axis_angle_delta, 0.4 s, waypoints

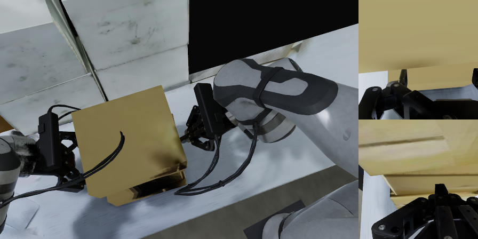R 340 -140 176, 16 67 -72, 98 -22 1, 0. L 387 96 166, -15 -68 -72, -97 22 -1, 88. Camera 68 5 951, 39 -19 -90, -43 -90 0

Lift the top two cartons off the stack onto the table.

right position: -0.1 1.4 1.5; rotation: 0.77 0.28 0.57 1.6
left position: -0.6 -1.4 1.4; rotation: -0.67 0.61 -0.41 1.6; gripper: 8.8
